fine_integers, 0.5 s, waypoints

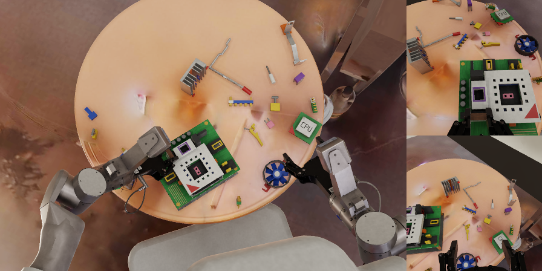R 259 -233 234, 80 12 -59, 16 -99 1, 70. L 359 34 124, 18 -70 -69, -97 -25 0, 23. Camera 113 32 1304, 22 -7 -97, -30 -95 0
25940,-23304,23364,-27352,-2204,-13872,7020,35874,3378,12373,19882,-15399,8482,2276

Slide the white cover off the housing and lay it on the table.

25940,-23304,23364,-27352,-2204,-13872,7020,35804,3446,12421,19792,-15569,8474,3776
